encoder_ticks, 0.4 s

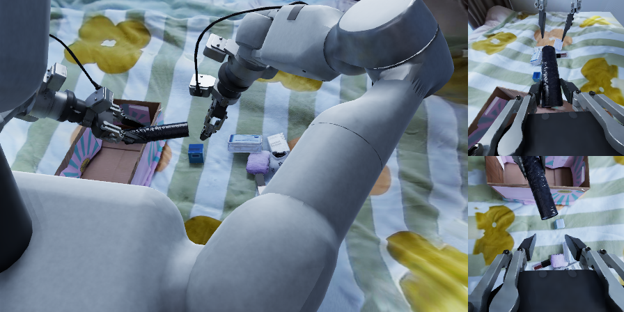R joints 39 65 -101 70 63 -17 -43, 589 -57 197, 9 36 -93, 100 -5 8, 61. L joints 29 -54 3 -76 -14 18 62, 564 87 179, 24 -76 -60, -96 -29 -1, 37. Camera -184 -224 1006, 65 9 -75, 14 -99 1
2496,2785,902,2847,2770,1855,1563,61,2382,1431,2078,1182,1890,2249,2756,37

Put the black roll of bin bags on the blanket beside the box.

2473,2746,927,2903,2837,1769,1714,61,2410,1488,2038,1190,1861,2227,2769,25
